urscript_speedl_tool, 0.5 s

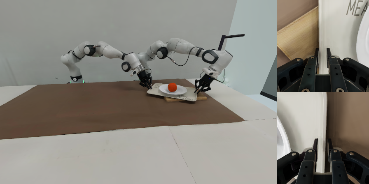R 100 420 1042, 52 83 -22, -76 56 33, 19. L 468 417 941, -40 90 18, -83 -44 36, 17. Camera 453, 0 40 92, 100 1 0

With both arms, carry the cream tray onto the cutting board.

speedl(in_tool([0.000, 0.009, -0.066, 0.00, 0.00, 0.00]), a=5) # right
rq_move(203) # right
speedl(in_tool([-0.004, 0.005, -0.060, 0.04, 0.01, 0.00]), a=5) # left
rq_move(202) # left
